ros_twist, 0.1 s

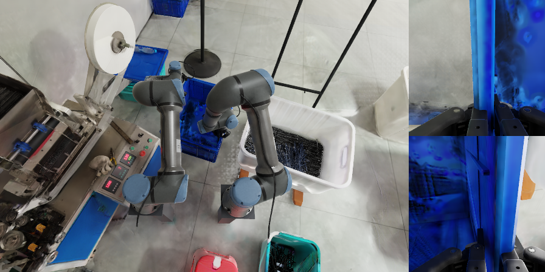R 454 -157 479, -29 -3 -96, -30 -94 13, 12. L 778 149 481, -10 -2 -99, -30 -95 5, 6. Camera -197 -46 1778, 46 0 -89, 3 -100 2

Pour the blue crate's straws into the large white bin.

right_twist: {linear: {x: 0.005, y: 0.004, z: -0.058}, angular: {x: 0.00, y: 0.00, z: 0.00}}
right_gripper: {position: 0.000}
left_twist: {linear: {x: 0.001, y: 0.006, z: -0.056}, angular: {x: 0.00, y: 0.00, z: 0.00}}
left_gripper: {position: 0.000}
